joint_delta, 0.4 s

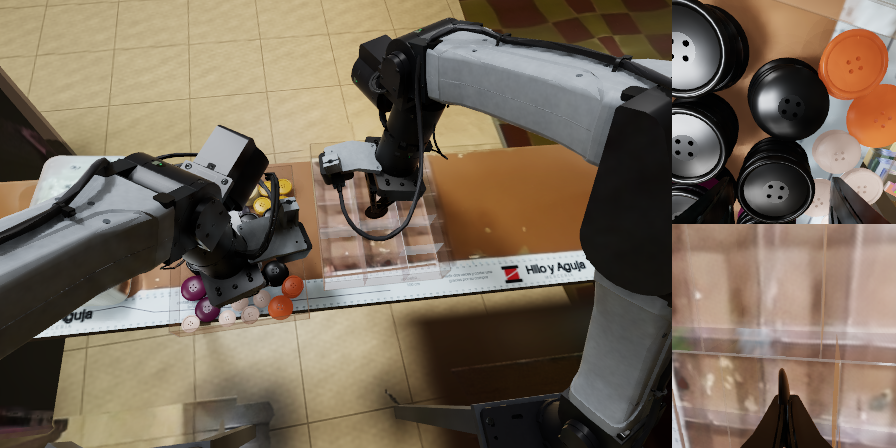R joints 25 123 96 -70 -13 -66, 329 -82 42, -21 16 -97, 98 1 -21, 4. L joints -30 93 55 -47 5 41, 237 118 39, 3 -13 -99, -95 -31 1, 47. Camera 68 40 558, 41 -10 -91, -12 -99 5

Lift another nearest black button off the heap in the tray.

R500499490503496504496 L500500500500500500501
